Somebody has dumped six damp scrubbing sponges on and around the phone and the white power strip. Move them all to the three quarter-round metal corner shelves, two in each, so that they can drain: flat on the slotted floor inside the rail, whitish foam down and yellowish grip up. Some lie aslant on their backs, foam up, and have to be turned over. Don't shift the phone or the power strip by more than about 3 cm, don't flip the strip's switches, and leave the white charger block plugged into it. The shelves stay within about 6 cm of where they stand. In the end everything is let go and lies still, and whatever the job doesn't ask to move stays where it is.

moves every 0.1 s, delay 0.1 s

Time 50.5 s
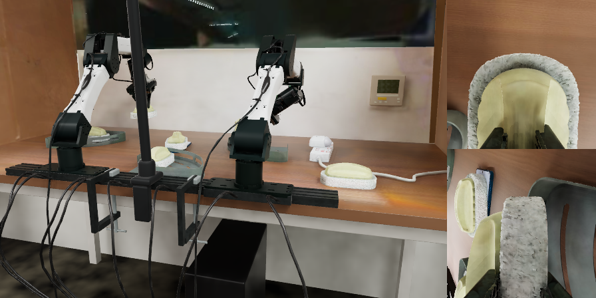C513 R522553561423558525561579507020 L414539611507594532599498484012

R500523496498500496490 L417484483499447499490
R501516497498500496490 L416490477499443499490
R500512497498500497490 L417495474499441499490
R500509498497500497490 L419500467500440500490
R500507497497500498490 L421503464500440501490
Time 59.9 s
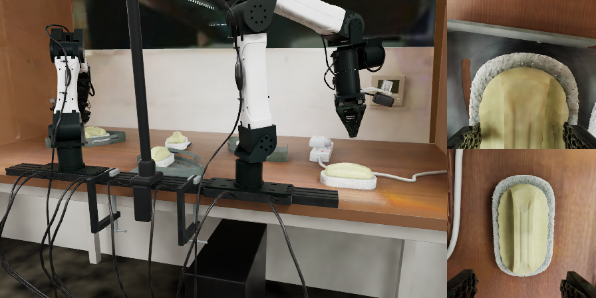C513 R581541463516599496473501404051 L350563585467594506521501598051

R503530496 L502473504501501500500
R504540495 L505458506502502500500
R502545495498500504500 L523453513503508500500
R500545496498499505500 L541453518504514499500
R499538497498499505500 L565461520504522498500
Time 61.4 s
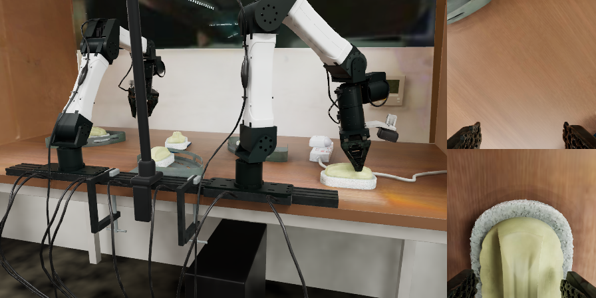C513 R586562461519598496472502404051 L424545584485598515588507548051

R497507500499499503500 L578467461502531493500
R497507500499499503500 L567474462502527493500
R497507500499499503500 L556481465501524493500
R497506500499499503500 L533489476501515494500
R498504500 L517495485501509495500
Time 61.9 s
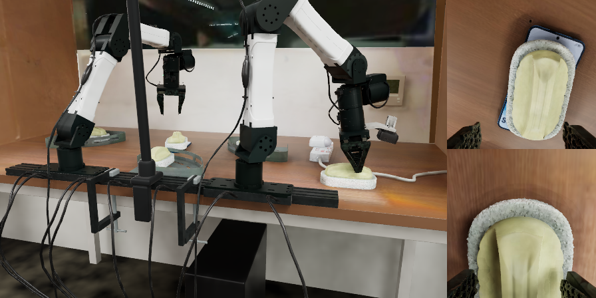C513 R585563461517598496472501404051 L453541569495599515599504511051

R499502500 L506494493502504496500
L502491496502501496500
L502487496503501496500
L503486497503501496500
L503486497503500496500
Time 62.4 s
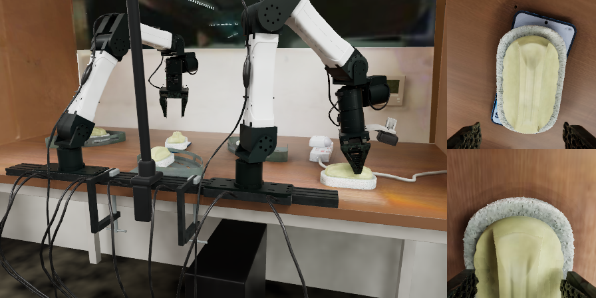C513 R585564461516599495472500404051 L455543567496599514600503506051

L503486497503500496500
L503485497503500496500
L503486497503500496500
L503486497503500496500
L503486497503500496500
L503486497503500496500
L502486497503500496500
L502487498503500496500
L501492499
L501498499
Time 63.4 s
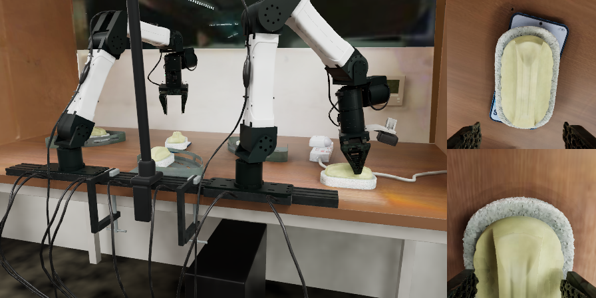C513 R585564461516599495473500404051 L455540567499598517600501505051

hold
hold
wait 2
L501498499
L501498499
L500498500
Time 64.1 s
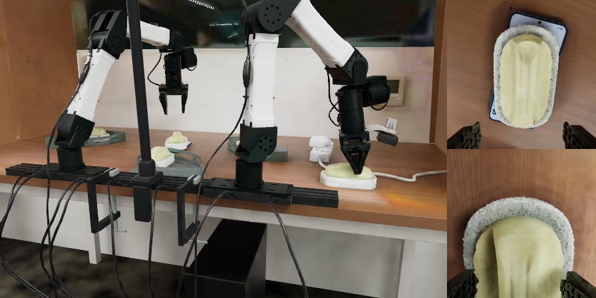C513 R585564461516599495473500404051 L455540566499599517600500505051

L500498500
hold
R500499501501500500460
R500499501501500500460
R500499501501500500477
R501499501501500500493
hold
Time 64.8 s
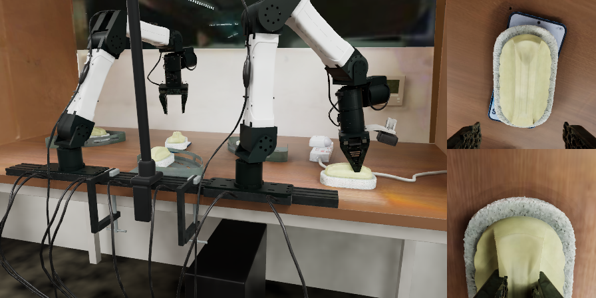C513 R585564461516599495473500404012 L455540566499599517600500505051

hold
hold
R501495501 L500508501
R501490501 L501515502
R503475501 L500529503499501501500
R504460502 L500540505
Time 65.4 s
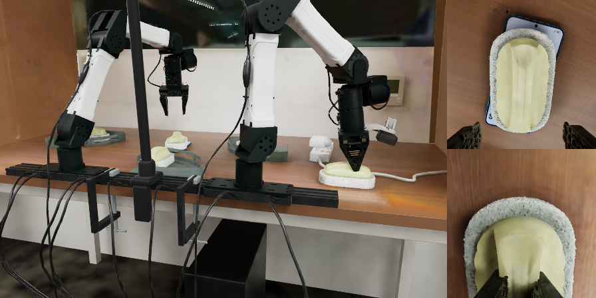C513 R584563461513599495473499404012 L456542567501598519600498505051

R507451514502493495490 L498544505498501502500
R510447526502487493490 L496546504497502502500
R508461532502484494504 L495543503496501503500
R505475533502483496500 L494541502495501504500
R501488521501489498500 L494535502495501504500
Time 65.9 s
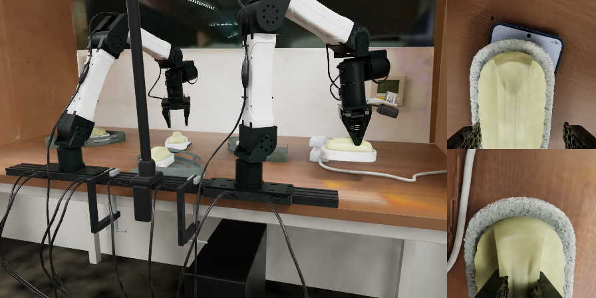C513 R586546469516599497485500401012 L458554569503598522600496504051

R500495512501493499490 L494530502495501504500
R500499506500497499490 L493524501495500504500
R500499504500497500504 L493521501496500504500
R499499504 L493519501496500503500
R500499504 L493519501496500503500
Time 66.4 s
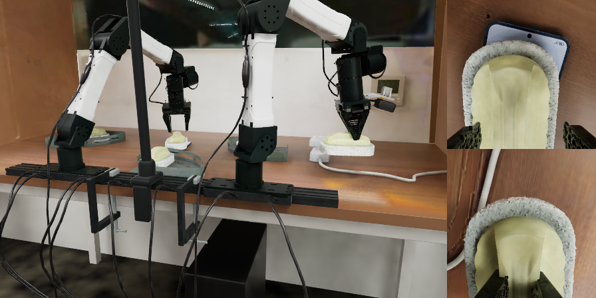C513 R586545470516599498490500401012 L458557570503598521600496503051

R500499504501498499490 L493519501496500503500
R500498504 L493518501496500503500
R500498504501499499504 L493518501496500504500
R500498504 L493518501496500504500
R500498504 L493518501496500503500
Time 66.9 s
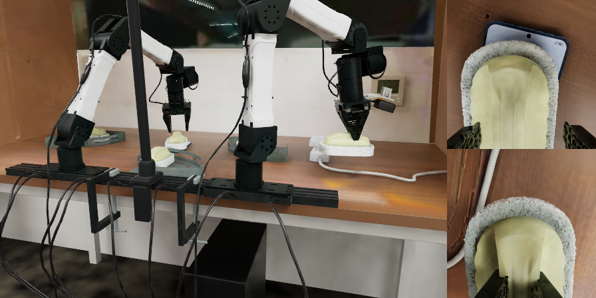C513 R585545470515599498490500400012 L458557570503598521600496503051

R500498504501499499490 L493518501496500503500
R500498504 L493518501496500504500
R500498504501499499504 L493518501496500504500
R500498504 L493518501496500504500
R500498503 L490523502495500505500
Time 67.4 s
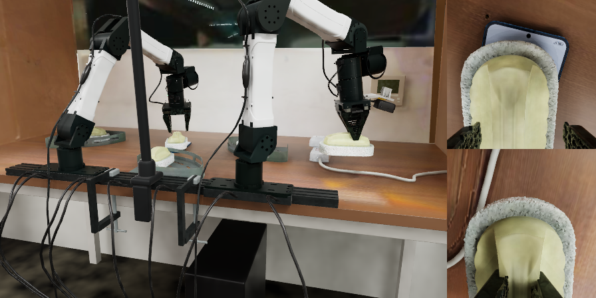C513 R585545471515599498490500400012 L458557570503598521600496503051

R501498503500499499490 L488529502494500506500
R501499502 L489524503495500505500
R501498502500500499504 L491515503497500503500
R501498501 L496504502499500501500
R502498500 L499499501500500500500
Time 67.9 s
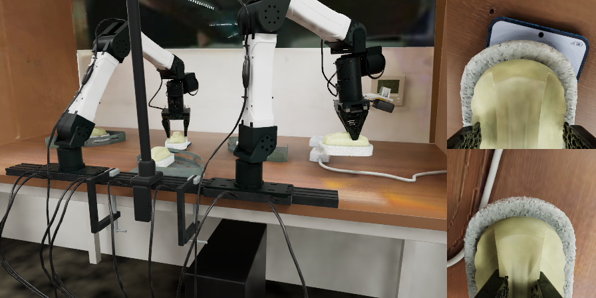C513 R585545471515599499491500400012 L457562570500599517600499503051

R502498500500500499490
R502498500 L498499501
R502498500500500499504 L498499501
R502498500 L498499501
R502498500 L498499501
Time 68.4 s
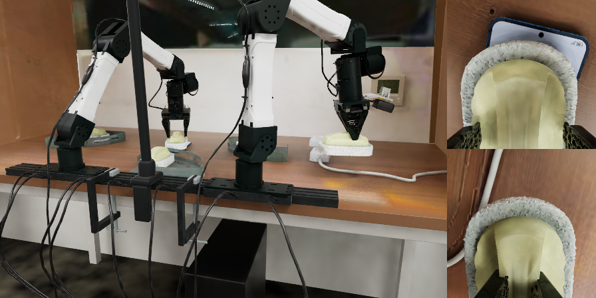C513 R585545471515599499491500400012 L457562570500599517600499503051

R501499500500500499490 L498499501
R501499500 L498499501
R501499500500500499504
hold
hold
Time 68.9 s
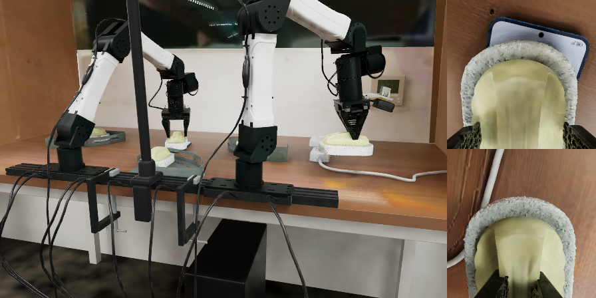C513 R585545471516599499491500400012 L457562570500599517600499503051

R501499500500500499490
hold
R501499500500500499504
hold
L500500500500500500460
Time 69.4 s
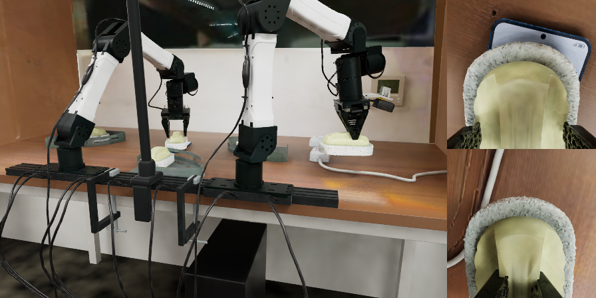C513 R585545471516599499491500400012 L456562570500599517600499503051

R500500500500500500490 L500500500500500500460
L500500500500500500476
R500500500500500500504 L500500500500500500492
L500500500500500500495
hold
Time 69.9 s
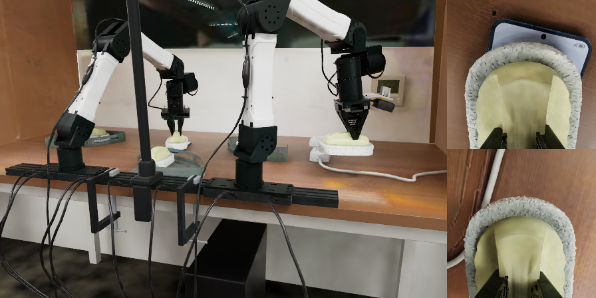C513 R585545471516599499491500400012 L456562570500599517600499503012

R500500500500500500490
R499499509500495500490 L500495500
R498498518500491500504 L500490500
R494496541500479500500 L502474501
R490497559499470501500 L503457502
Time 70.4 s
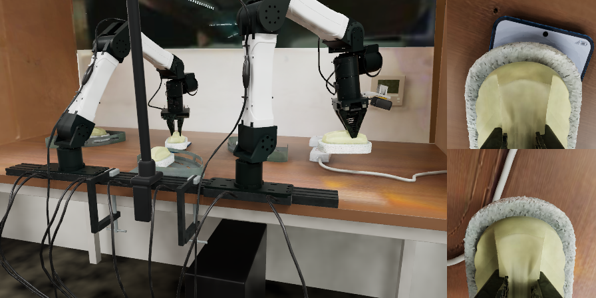C513 R585544476517598501498501400012 L456562569499599515600501503012

R480499572498462502490 L514447497504499497490
R473501574498459503490 L522445489505498496490
R464502573498458503504 L525458481505497496490
R459502571498458503500 L529472478504497496490
R451504567497458503500 L520485485503497498490
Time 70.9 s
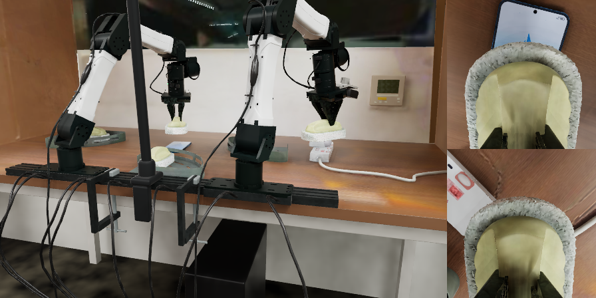C513 R576541507517598509548500412012 L459547564499599514600501503012

R447505564497459503490 L511491494503497498490
R441506558497460503490 L507491500503497498490
R438507554498461503504 L505491499503498499490
R445513542498467503500 L505491499503498499490
R453520532497473503500 L505491500503498499490
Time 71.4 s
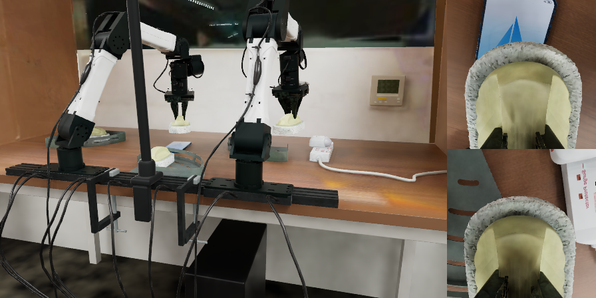C513 R553541534510598517587499451012 L461546561499599514600500505012

R472523517497483502490 L505491500503499499490
R486522509498490502490 L505491500
R495516501498496502504 L505491500
R496516496496498502500 L505491499
R496516494495499503500 L505491499
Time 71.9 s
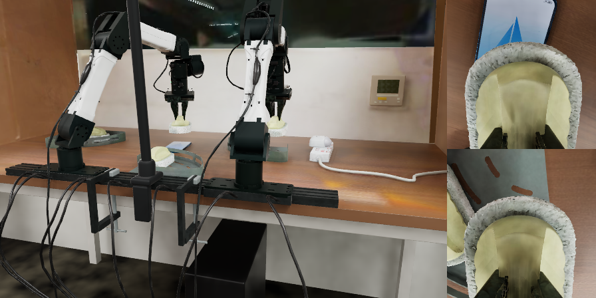C513 R544544542507598520595499469012 L461546561499599514600500505012

R496516494495499503490 L505492500
R496516494496499503490 L504493500
R496516494496499503504 L504493500
R496516494495499503500 L504494500
R495515493495499503500 L504493500
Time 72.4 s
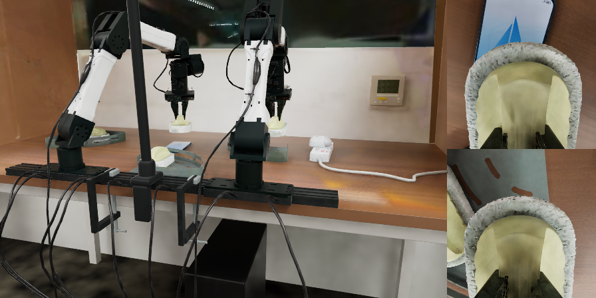C513 R544544542508598520595499469012 L461546561499599515600500505012

R496515493495499503490 L504494500
R496515493495499503490 L504494500
R496515493495500503504 L504494500
R496515493495500503500 L504494500
R496515493495500503500 L504493500
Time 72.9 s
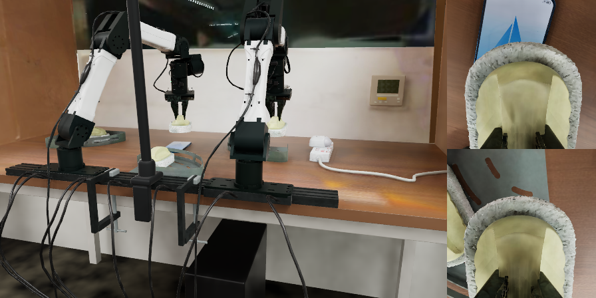C513 R544544542508598520595499469012 L461546561500599515600500506012

R496515493495500503490 L503494500
R496515493495500503490 L502495501
R496514493496500503504 L501496502
R496511494497500502500 L501496502
R498505497 L501497502
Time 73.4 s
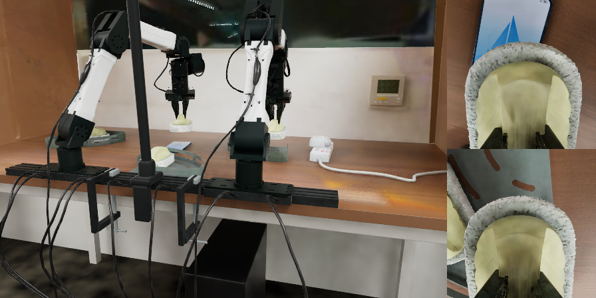C513 R544547541506598517595499469012 L462545560500599515600499506012

R499502499499500501490 L501497502
L501497502
R499501500500500501504 L501497502
L501496502
L501497502
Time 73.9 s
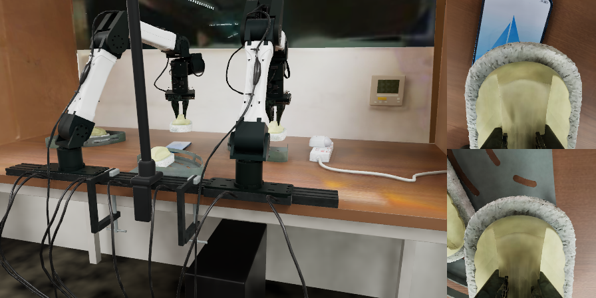C513 R543548541505599516595500470012 L462545561500599516600500506012

R500500500500500500490 L501497501
L501498501
R500500500500500500504 L501498501
L501498500
L501498500
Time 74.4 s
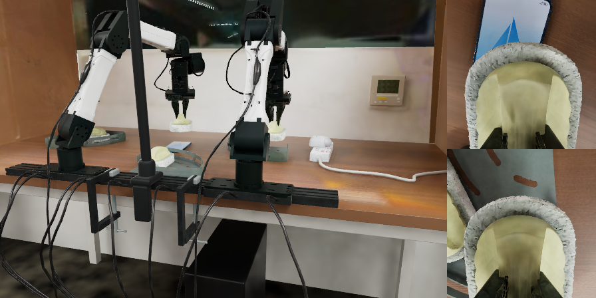C513 R543548541505599516595500470012 L462545561500599516600500506012

R500500500500500500490 L501498500
L501498500
R500500500500500500504 L501498500
L501498501
hold
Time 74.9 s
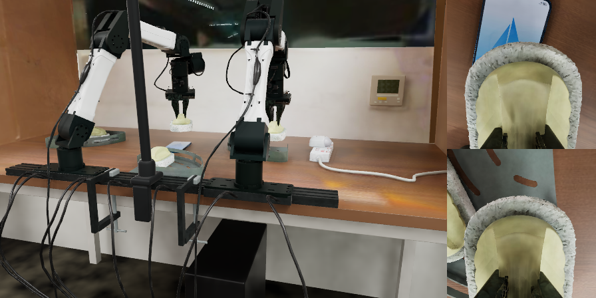C513 R543548541505599516595500470012 L462544561500599516600499506012

R500500500500500500490
hold
R500500500500500500504
R500503500500497500500 L504500492499499500490
R499507501499494500500 L509500483
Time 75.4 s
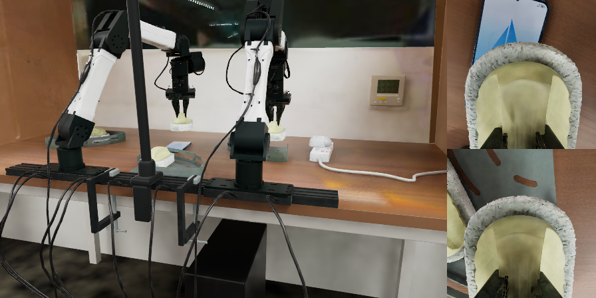C513 R543548541505599516595500470012 L462544561500599517600499506012

R499515501499491500490 L518499462499497500490
R499523502499490500490 L522499443498496500490
R499529500499492500504 L520501426497494501490
R500531498499495500500 L517504419497491501490
R500528498499497500500 L509507417497489502490
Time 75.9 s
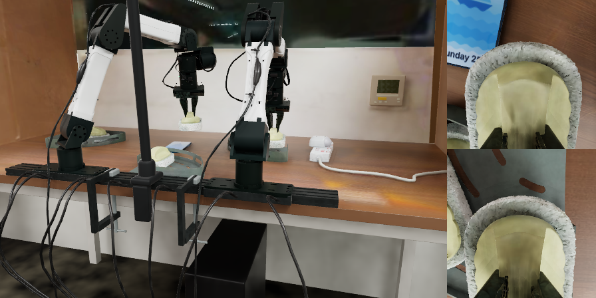C513 R543555542504599516598500478012 L473541541502598517600497505012

R500524498499498500490 L502508417498487503490
R500517499 L493509419499486503490
R500511499499499500504 L487510420500486503490
R500506499 L482516434500486502490
R501504500 L481522447500487502490
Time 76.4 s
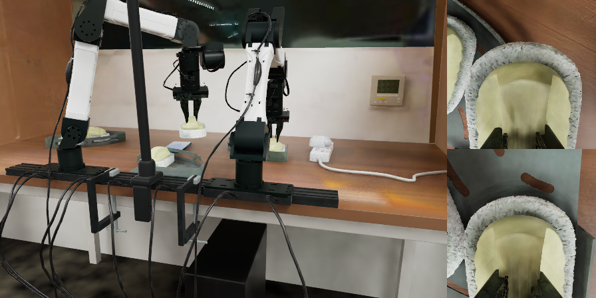C513 R543562541504599515598499480012 L476540505501599516599497511012

R501503500500500500490 L483525471500489503490
R501502500 L490525486501491503490
R500502500500500500504 L493519497501494503490
R501502500 L493515500501496503490
R501502500 L494513500500498503490
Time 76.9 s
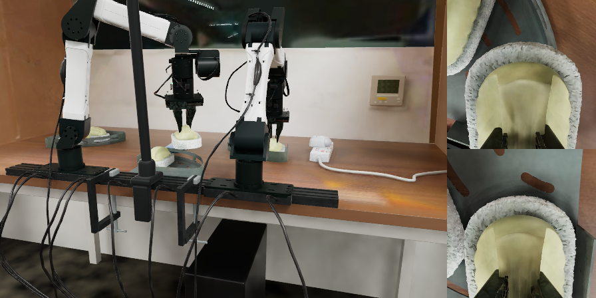C513 R543562541504599515598499480012 L472544494500599517598497521012

R501502500500500500490 L493512500500499504490
R501502500 L494511500500500504490
R501502500500500500504 L494511500500500504490
R500502500 L494511500500500504490
R501502500 L494511500500500504490
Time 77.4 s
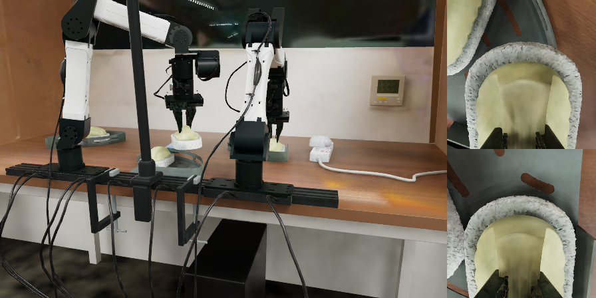C513 R543563541504599515598499480012 L472545494500599517598497522012

R500502500500500500490 L494511500500500504490
L494511500500500504490
R500501500500500500504 L495510500500500503490
L497508499
L499506499
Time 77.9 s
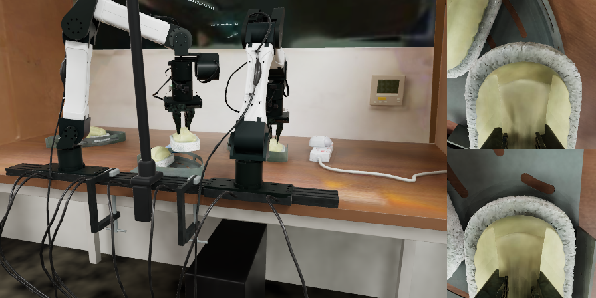C513 R543563541504599515598499480012 L471546494498598517598498522012

R500500500500500500490 L499505500
L499504500
R500500500500500500504 L499504500
L500504500
L500504500
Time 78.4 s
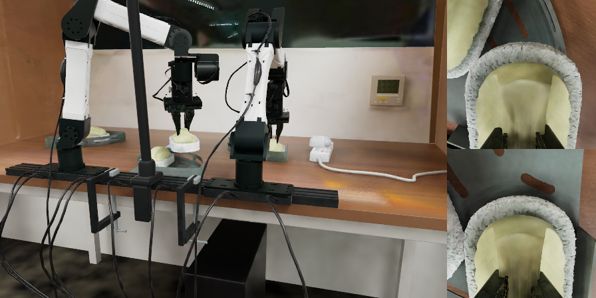C513 R543563541504599515598499480012 L471546494498598517598498522012

R500500500500500500490 L499504500
L499504500
R500500500500500500504 L499504500
L500504500
L500504500
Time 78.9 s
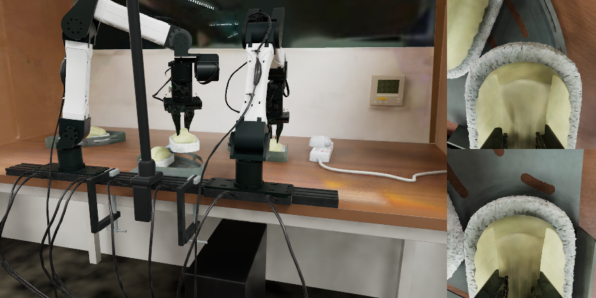C513 R543563541504599515598499480012 L471546494498598517598499522012

R500500500500500500490 L500503500
L500503500
R500500500500500500504 L500503500
R500500500500500500540 L500503500
R500500500500500500540 L500503500
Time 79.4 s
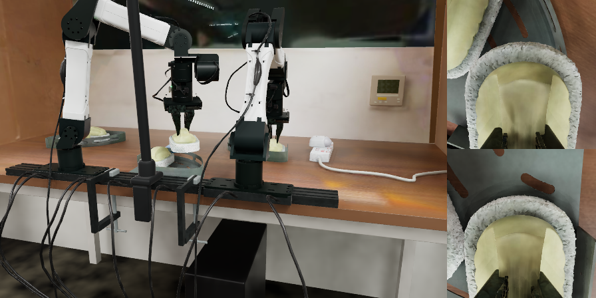C513 R543563541504599515598499480021 L471547494498598517598498522012

R500500500500500500522 L500503500
L499503500
L499503500
L499503500
L500502500
R500496500 L499506500
R500492500 L499509500498500501490
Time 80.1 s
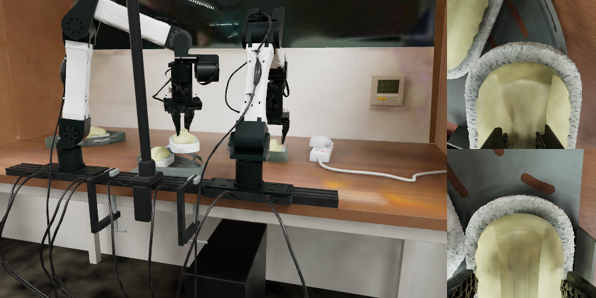C513 R543563541504599515598499480051 L471547494498598517598499522012

R500475499 L498517499
R501459500 L497524499
R502434501504500499500 L496528499
R502417500507500498500 L496529499
R500409491509500498500 L497525499
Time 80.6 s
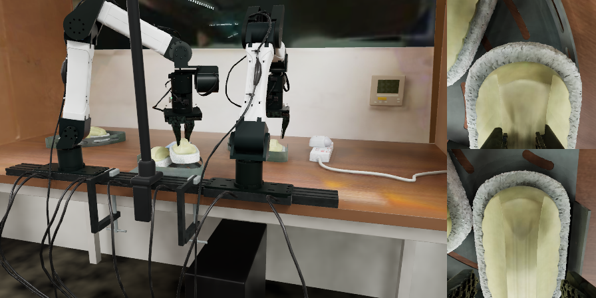C513 R542555537501600507598500480052 L471555494498598517598498522012

R499408486511500497500 L497522499
R499427486509500497500 L498515499
R499445489508500498500 L498510499
R501467495506500498500 L499505499
R502478498505500499500 L499503499
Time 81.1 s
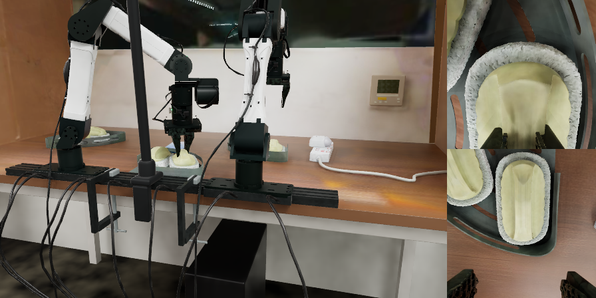C513 R540530531502599511598500481052 L470562494497598517598499522012

R502481499505500499500 L499502499
R502481499505500499500 L499502499
R502481499505500499500 L499502499
R502481499505501498500
R503481499505501498500
R503481499505501498500
R503481499505501498500
R503481499505501498500
R503481499505501498500
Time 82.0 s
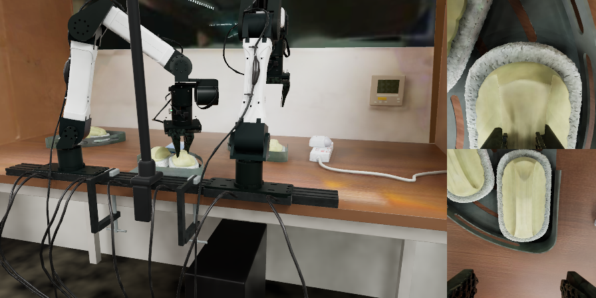C513 R540530531502599511598500481052 L470563494497599517598499522012

R503482500505501499500
R502487499503501499500
R501495500
hold
hold
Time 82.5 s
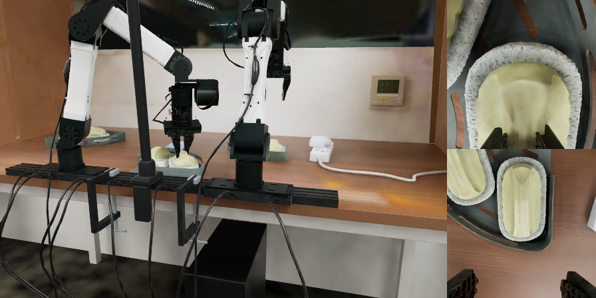C513 R540525531503599515598500481052 L470563493497599516598500522012

hold
L500500501500501499540
L500500500500501499540
L500499500500500500528
L500498501
L501498501
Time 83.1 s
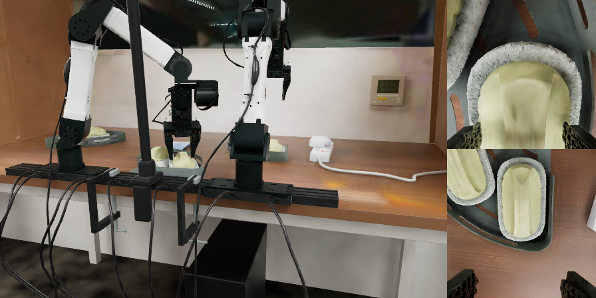C513 R540525531503599516598500481052 L470563493497599516598500521051

L501498500
L501498501
L501493501
L501489501
L503473500
L505457500
L513436494500500495500
L516422488501500492500
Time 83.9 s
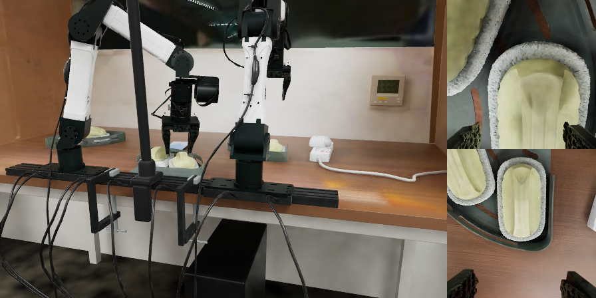C513 R540525531503599516598500481052 L468558493491598515598506521051

L517417481501499491500
L514419473501499491500
L510438476501498491500
L507455482500497492500
L502474490500497495500
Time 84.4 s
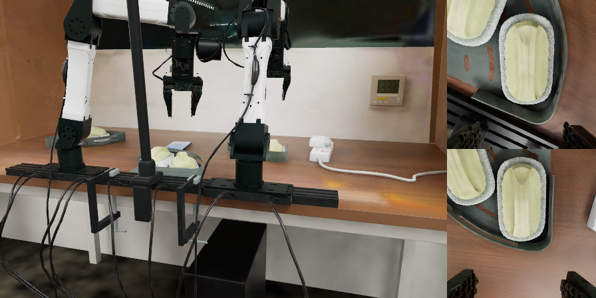C513 R540525531503599515598500481052 L471530485495599515598502519051

L502483494500497496500
L502489495500498497500
L501489496500498497500
L501490496500499497500
L501491496500499497500
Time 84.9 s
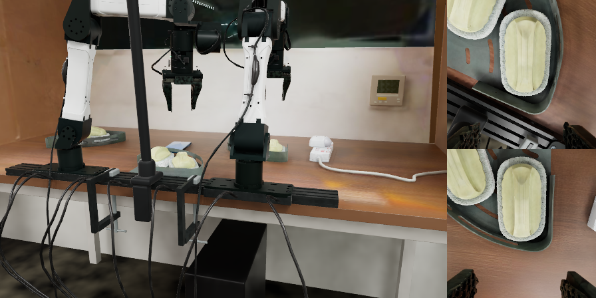C513 R540525531503599515598500481052 L472528485496599515598501520051

L501491496500499497500
L501491496
L501491496
L501491496
L501491497
L500493498
L500495499
L499496499
